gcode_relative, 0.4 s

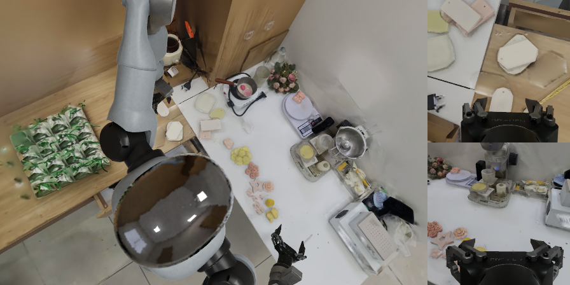R 301 -348 154, 79 20 -58, 26 -97 1, 102. L 207 399 70, 3 -15 -99, -99 -16 0, 72. Camera -5 -4 1174, 26 12 -96, 78 -61 14

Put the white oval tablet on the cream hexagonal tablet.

T2 G91 G1 X3.0 Y24.3 Z-5.5 A-2.3 B-0.4 C-7.9 S72.1
